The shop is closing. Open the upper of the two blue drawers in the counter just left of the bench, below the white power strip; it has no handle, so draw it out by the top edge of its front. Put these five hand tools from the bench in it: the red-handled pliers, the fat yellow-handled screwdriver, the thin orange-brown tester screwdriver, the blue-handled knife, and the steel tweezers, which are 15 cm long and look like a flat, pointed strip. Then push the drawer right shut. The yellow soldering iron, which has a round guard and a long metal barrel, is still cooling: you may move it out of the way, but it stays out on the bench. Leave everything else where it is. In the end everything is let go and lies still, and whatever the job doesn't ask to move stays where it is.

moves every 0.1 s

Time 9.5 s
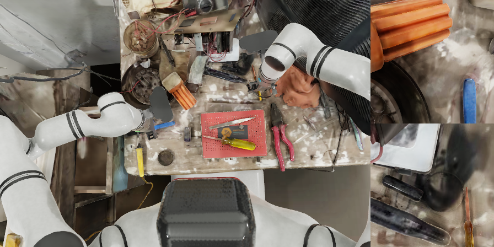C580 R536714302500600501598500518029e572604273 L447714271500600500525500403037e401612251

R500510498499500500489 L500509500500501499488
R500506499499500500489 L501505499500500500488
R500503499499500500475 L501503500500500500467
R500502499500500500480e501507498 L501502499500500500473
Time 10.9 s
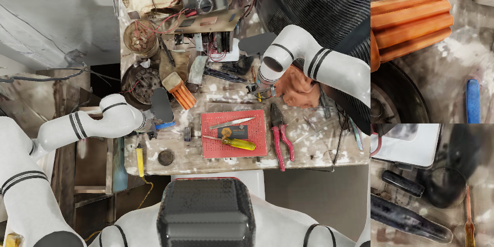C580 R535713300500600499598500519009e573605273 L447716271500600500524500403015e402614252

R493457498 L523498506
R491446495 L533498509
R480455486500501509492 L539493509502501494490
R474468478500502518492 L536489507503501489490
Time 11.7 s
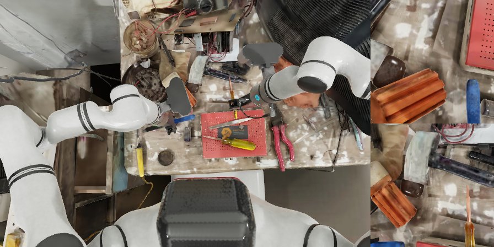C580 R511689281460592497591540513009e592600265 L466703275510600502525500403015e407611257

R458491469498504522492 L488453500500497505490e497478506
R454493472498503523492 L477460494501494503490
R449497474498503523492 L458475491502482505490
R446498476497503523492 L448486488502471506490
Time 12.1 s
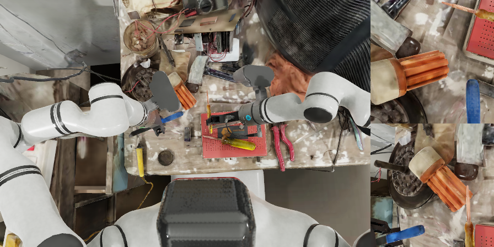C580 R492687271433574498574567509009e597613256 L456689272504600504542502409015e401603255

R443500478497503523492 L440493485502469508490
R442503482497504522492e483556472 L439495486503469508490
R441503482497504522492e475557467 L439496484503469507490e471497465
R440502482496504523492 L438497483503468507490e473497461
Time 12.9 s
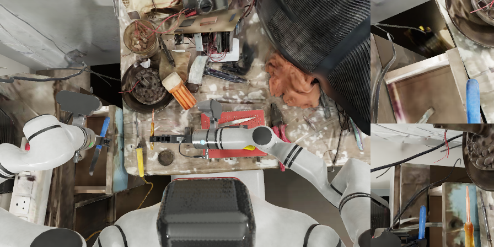C580 R447692259404528501528596500009e570651230 L408687259480598503596520479015e382597227

R450498495499500504492 L449508485501474506490e492502470
R466499497 L460518487501480505490e496513477
R483499500 L480534492500489502490
R494500500 L492544496500497500490
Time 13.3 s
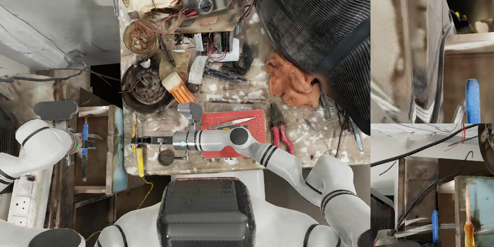C580 R435692259403526501526597499009e559652232 L394696255474596499596527502015e380601219

L501548500
Re504497509 L501549499
Re505496510 L502549500
R502501502 L502548500
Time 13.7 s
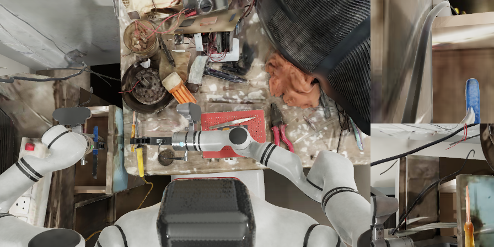C580 R434691258403526501526597499009e559651234 L393716255474596499596526502015e383614217

R502501502 L503541500e514532495
L503534500e513528495
L504524499
L503517500
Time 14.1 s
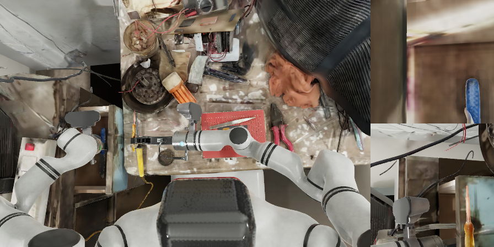C580 R435691259403526501526597499009e560651235 L393728255474597500597526502015e387623216

Re504497508 L502509501500500500514
Re504497509 L501503500500500500513
L501500501500500500511
hold
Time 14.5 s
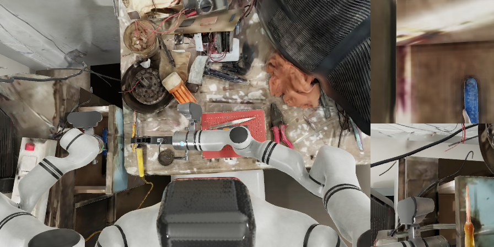C580 R435691259403526501526597499009e560650237 L393730255474597499597526502027e388624216

hold
hold
L500488501
L501476500
L498456502
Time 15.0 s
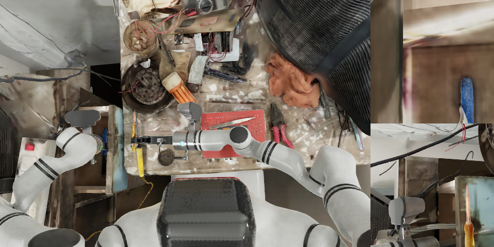C580 R435691259403526501526597499009e560650237 L395726255475597499597525502027e387622216

L497444500
L497437503500500500500
L499435503e488466501
L506440508500500498507e492471504
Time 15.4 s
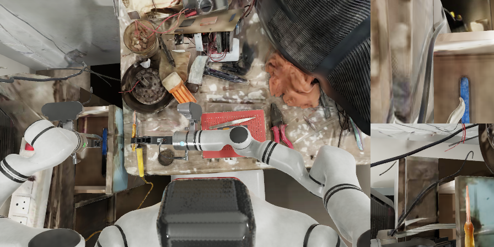C580 R435691259403526501526597499009e560650237 L396698256477597499597523503028e381608217

L515448508500501495507
L530466510500502488500
L541481511500502483500
L550492511500501480500
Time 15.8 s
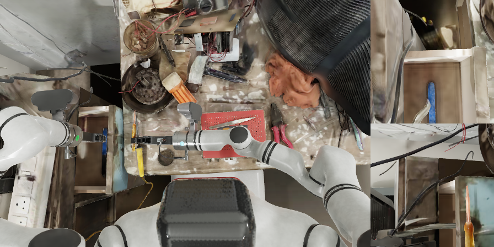C580 R435691259403526501526597499009e560650237 L410686260496600499600504501033e380602219

L554496513500501480500
L555498512500501480500
L554498512501502481500e508525506
L539507507500501487500e509526504
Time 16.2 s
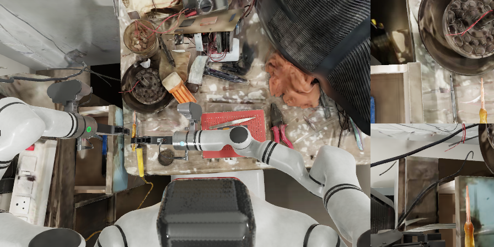C580 R435691259403526501526597499009e560650237 L431686265522598500598478499033e382609221

L527516503500501493500
L515519502
L509519501
L504512500500500499466
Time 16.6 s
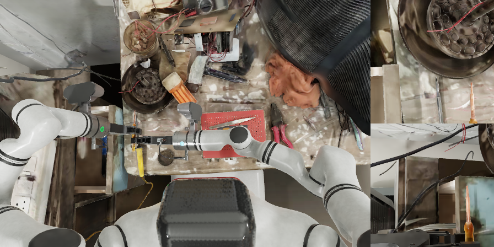C580 R435691259403526501526597499009e560650237 L436693265525597500597475498027e385615222

L502504500500500499466
L500500501500500500479
L501500500500500500491
L501500500500500500491
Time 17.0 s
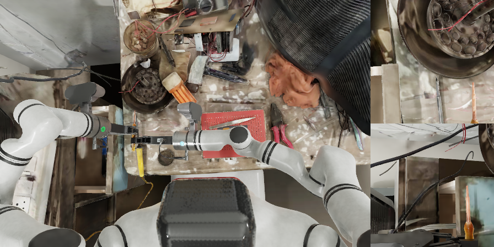C580 R435691259403526501526597499009e560650237 L436693266526597499597474499010e385616222

L501500500500500500491
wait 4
R500500500500500500518
R500500500500500500518
R500500500500500500515
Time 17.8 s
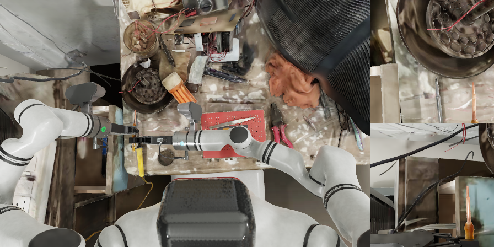C580 R435691259403526501526597499024e561650237 L437693265526597499597474498010e385616222

hold
hold
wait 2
R513497500 L492491500
R526494499 L485482499
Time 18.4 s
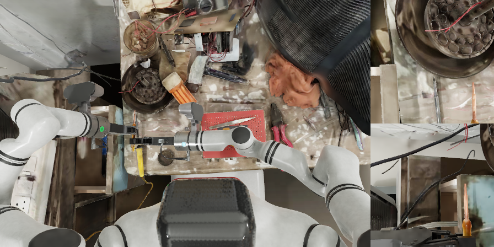C580 R437690258403525500525597500025e565649238 L436691266527596500596473498010e384614222

R546494503499500497500 L469485495500499508490
R559494504497499494500 L459492490500498515491
R565499507494496486508 L450496487500499519490
R565503508491494481508 L444498485499499521490
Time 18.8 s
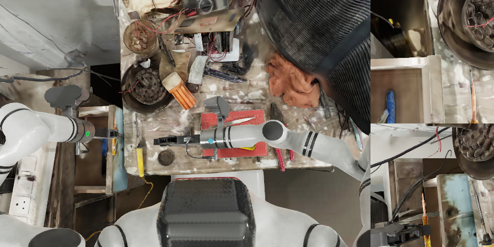C580 R459687257407537493537592491030e583637246 L420687262507600500600493500010e382607220

R563501511493493480512e533438544 L442498484499498522490
R563501509491492479508 L443498485500499522490
R563501507491491480511 L452505487500499519490e500503493
R562499508491492480507e511457516 L461513490500499516490e502513494
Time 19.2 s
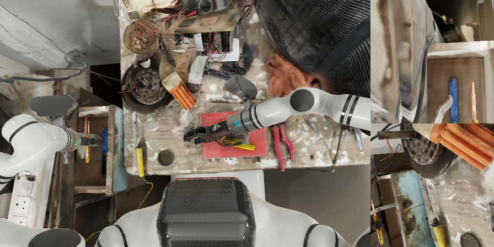C580 R484688259423559476563576484043e592615260 L399689256478598499598522502010e381605218

R561499508492494480509 L479529493500499507491
R561500507495493481506 L490540497
R560499507504493481500 L496546497
R557499507512494481500 L499546498
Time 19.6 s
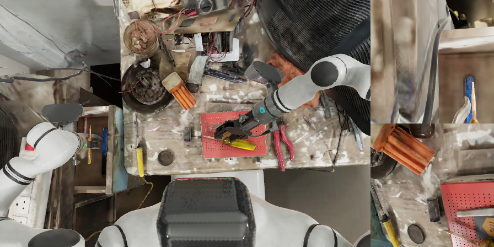C580 R508688261444577469583555489049e595599263 L394704255474597499597526502010e383614214

R557498507515493481500 L500546499
R558499510516493481500 L499545500
R557498511516493481500e509465489 L494536499500500504490
R557497510516493481500e509473487 L489527499500500508490e515525500
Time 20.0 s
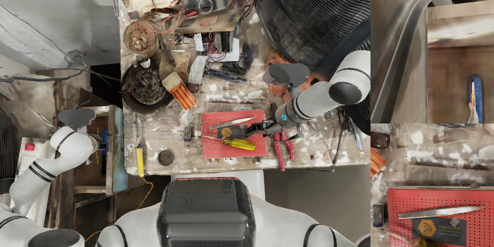C580 R532688263470594483595531506049e598582260 L391720255470595499595530503010e388623214

R555501508515492482500 L485522501500501511490e516524503
R553503506515492482500 L482521499499500513490
R537513506510495488500 L488517499499500509490
R523523505506496494500e507522499 L495513501500501504490
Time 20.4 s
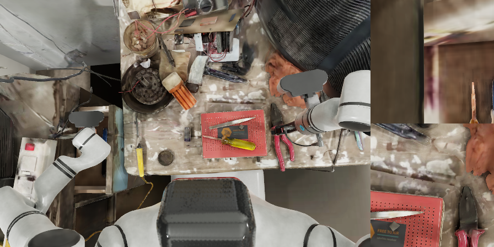C580 R550691266492600498598509518049e599578258 L385728254457590499590543502010e393631216

R509534500502499498500e508539501 L498507501500500502514
R502540495 L499503500500500501513
R498535496 L500500501500500500511
R497528497
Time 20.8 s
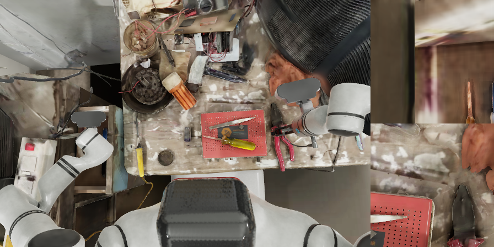C580 R552705266493600499598507518049e601591259 L386730255456590499590544502022e394632216

R497515498e503523496
R497505497e504515495
R499501497
hold
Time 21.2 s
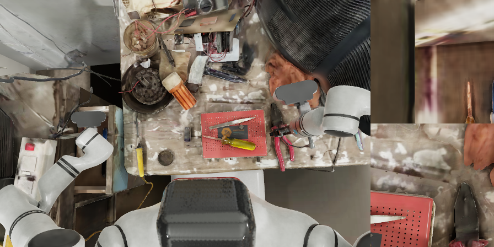C580 R552707266493600499598507518049e601596258 L385729255456590499590544502022e394632216

hold
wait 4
L503492500500500499500
L507483500500500497500
L515479500501500491500
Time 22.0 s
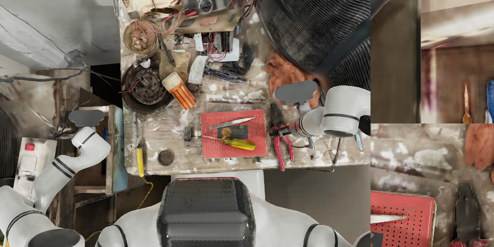C580 R551707266493600499598507518049e601596258 L388725255460592499592540502022e392629215

L520478499500500485500
L514475498500500488500
L507471499500499493500
L505457498500500497500
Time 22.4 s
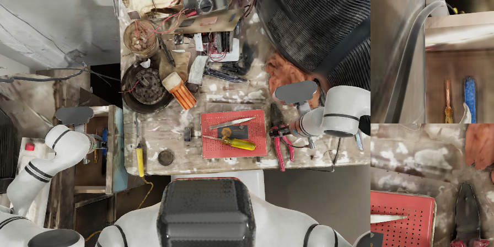C580 R551707266493600499598507518049e601596258 L394713255475597499597525502022e386621213

L504442501500500498500
L510441506500501497508
L516446508500501496508e495482515
L536467509500510495505e503499522
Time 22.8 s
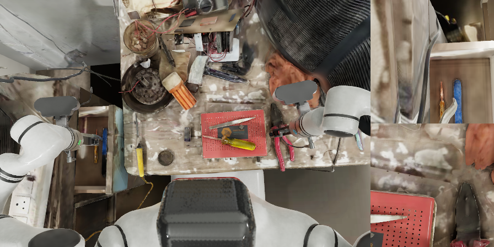C580 R551707265493600499598507518049e601596258 L400691258479598500598521499029e383613218

L551486508500519495500
L565497509500523494500
L567500510500523495500
L571501511500523495500
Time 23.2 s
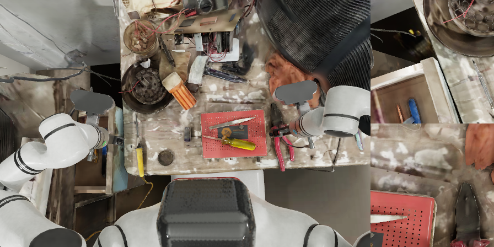C580 R551707265493600499598507518049e601596258 L424689261486599505594515470029e390617233

L571500511501523494500
L571499510501523494500
L570499509500523494500
L571499509500523494500
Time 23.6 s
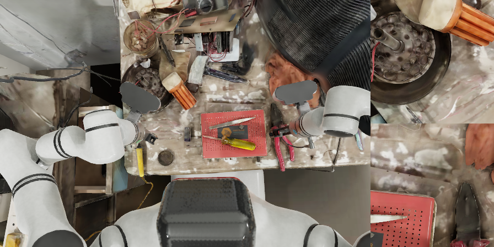C580 R551707265493600499598507518049e601596258 L451689265496600508581508441029e405621249

L571499508500523494500
L571499508500523494500
L571499508500523494500
L571499507500523495500
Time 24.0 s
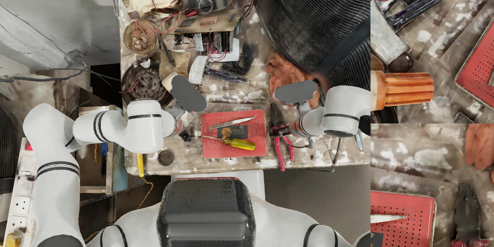C580 R551707265493600499598507518049e601596258 L479689270505600508558503419029e423621260

L571499506501522495500
L570499505500522494500
L569499505500523494500
L555509503500517496500
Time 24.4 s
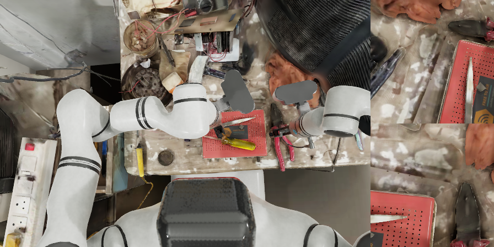C580 R551707265493600499598507518049e601596258 L505689273514599505530501405029e440619265

L542519500500513497500
L521524498500507498500
L510523498
L502515498
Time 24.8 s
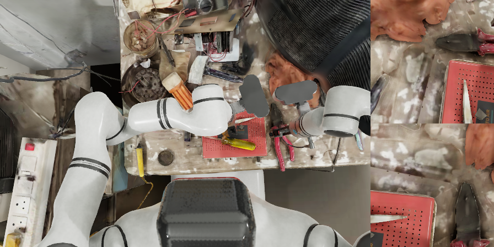C580 R551707265493600499598507518049e601596258 L513698274517598505522501402029e446621264

L502505497
L502501498e501497502
L501501498e501496502
hold
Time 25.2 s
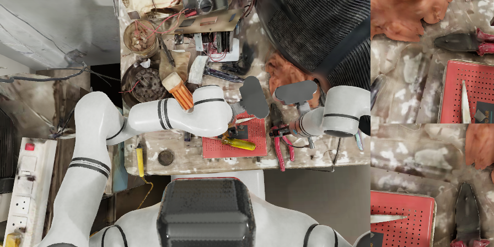C580 R551707265493600499598507518049e601596258 L513698273517598504522500402029e446621264

hold
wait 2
R500508500 L501505500
R500517500 L501510500499499501500
R501518500 L501513500
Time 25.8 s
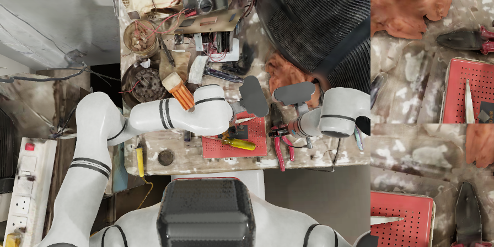C580 R552711265493600499598507518049e601599257 L513701274516599504523500403029e446621264

R499515500e500521495 L503512499
R499509501500499499495e502518494 L502509498500500499490e500497502
R501505499500500499495 L501506498500500500490e499494503
R501502500500500500460 L500501501500500500474
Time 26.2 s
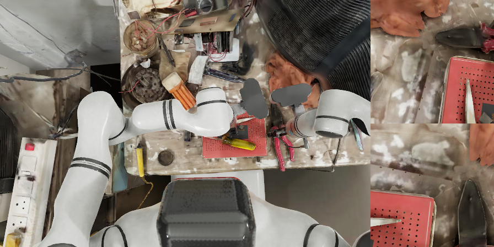C580 R551715265494600499598507519043e601604256 L514704273517599504523500403015e447621264

R501501500500500500460 L501501501500500500479
R500500501500500500461 L500501500500500500490
R500500501500500500461 L500501500500500500491
R500500501500500500461 L500501500500501500491
